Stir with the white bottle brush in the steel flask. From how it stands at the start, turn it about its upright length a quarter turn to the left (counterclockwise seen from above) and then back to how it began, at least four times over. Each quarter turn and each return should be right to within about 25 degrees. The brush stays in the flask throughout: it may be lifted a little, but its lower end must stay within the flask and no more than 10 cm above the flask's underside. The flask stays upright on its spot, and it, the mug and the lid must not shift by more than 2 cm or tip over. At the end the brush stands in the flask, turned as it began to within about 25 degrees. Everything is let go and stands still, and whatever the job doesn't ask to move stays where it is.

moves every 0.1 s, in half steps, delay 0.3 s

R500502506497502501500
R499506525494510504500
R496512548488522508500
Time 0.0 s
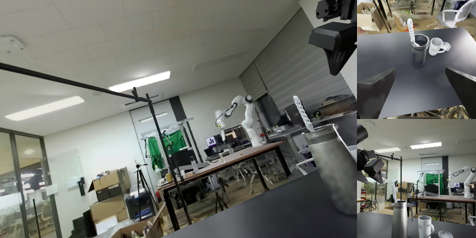C488 R604489330505566575600500494086

R490518567486530509500
R484528578486534509500
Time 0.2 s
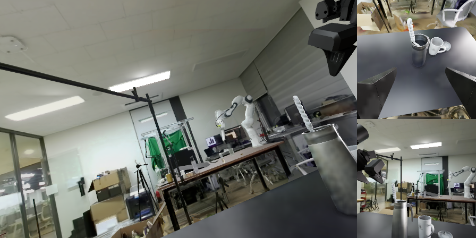C488 R604489331505567574600501493086

R476536581487538506500
R471542579490536504500
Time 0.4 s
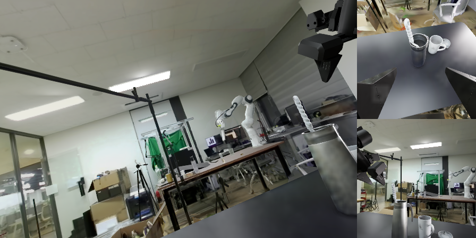C488 R603491336509570570599503484086

R470540570493532501500
R474534554496526499500
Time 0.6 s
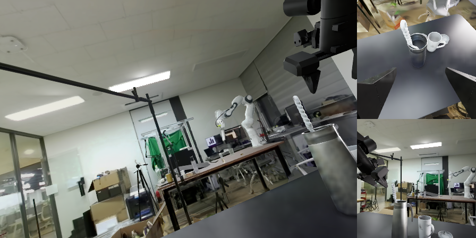C488 R602493342514573566597504475086

R483522532499516497500
R493508512500506500500
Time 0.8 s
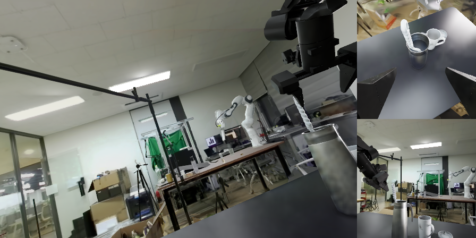C488 R598499352523577560592504460086

hold
hold
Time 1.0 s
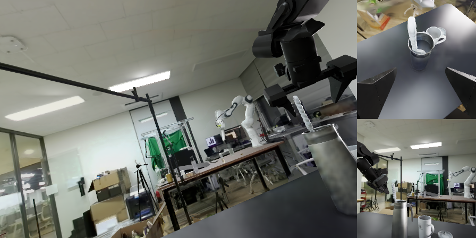C488 R595503356529577556588502453086

hold
hold
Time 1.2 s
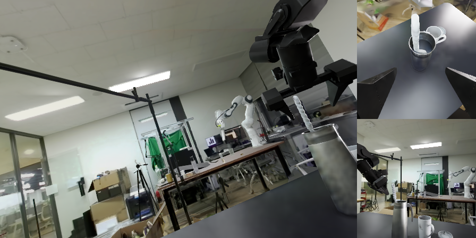C488 R595503357530577556587502451086

R504500510500504500500
R508502523500506500500
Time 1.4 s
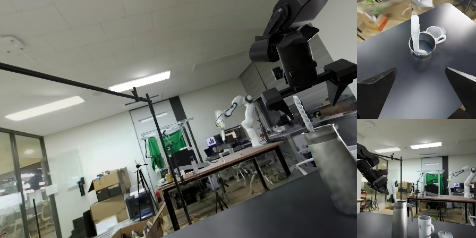C488 R595503357530577556587502451086

R505500519
R508500518502506501483
R508502523501506503483
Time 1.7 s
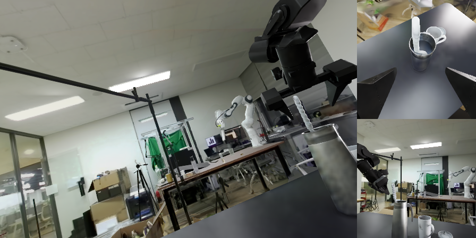C488 R595503359530577556587502451086

R509502525501506503494
R509502521499506502507
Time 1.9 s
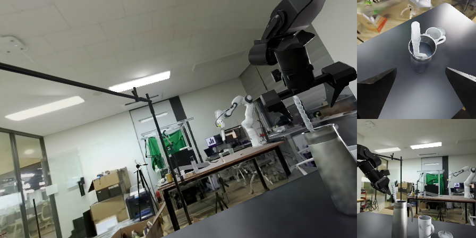C488 R596503361531577555586502449080

R508502518500506500487
R506502517502504501489
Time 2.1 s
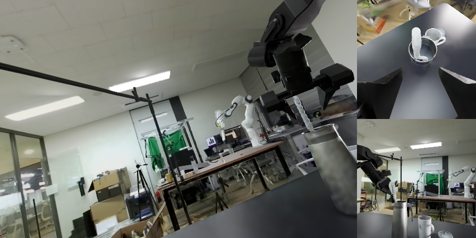C488 R597504363532577555585502447066

R507502516502504501500
R507502514502504501500
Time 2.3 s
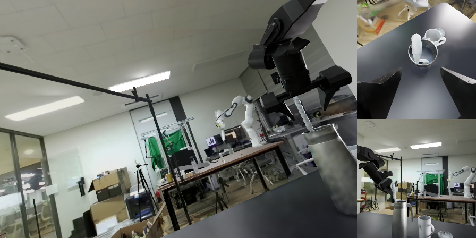C488 R598504365532578554584503446068

R506502513501504503500
R506502511
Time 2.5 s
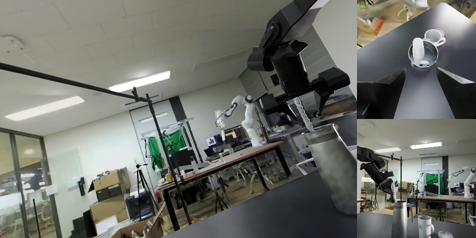C488 R598505367533578554583503444055

R504502510
R501502507500502500500
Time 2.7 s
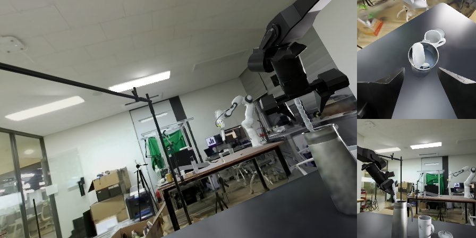C488 R599505368534578553582503443057

R503502508
R503502510500502500500
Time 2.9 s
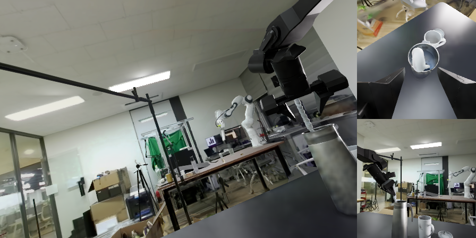C488 R600505369534578553581504442057

R503502510502504501500
R503502508
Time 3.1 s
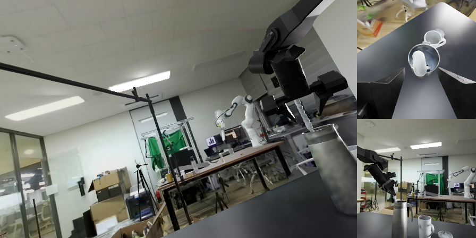C488 R600506370534578553581504442057

R505500504
R502500505
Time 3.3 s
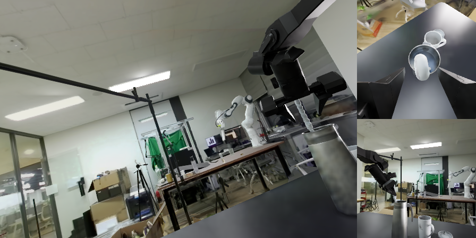C488 R600506371535578553581504441057

R504502506499502502500
R502502505499502502460
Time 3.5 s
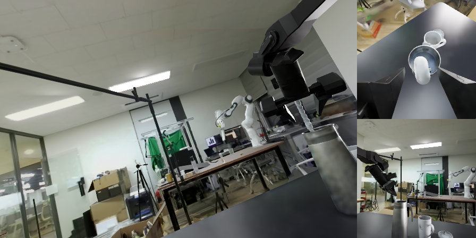C488 R601506371535578553580504440057

R499500502500500500460
R500498500500500500460
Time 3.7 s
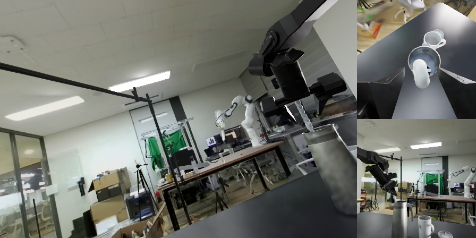C488 R601506372535577553580505440057

R497500501500500500481
R499498502500500500490
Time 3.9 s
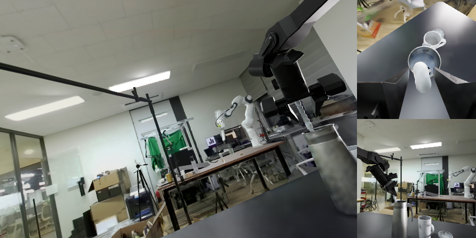C488 R601507372535578552579504439031

R500500500500500500490
R500498500502500501490
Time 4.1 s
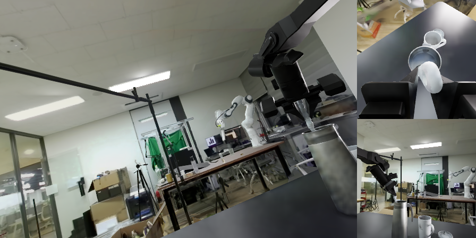C488 R601506372535578552579505439011

R502494501
R501486503
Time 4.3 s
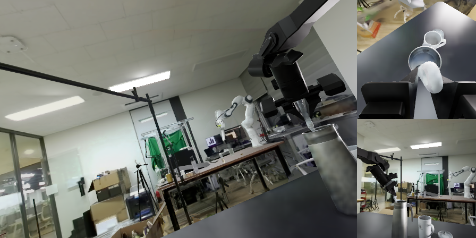C488 R601507372535578552579504439011

R501488503
R500496500
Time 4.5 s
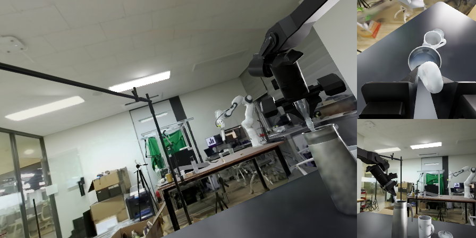C488 R601506372535578552579505439011

hold
hold
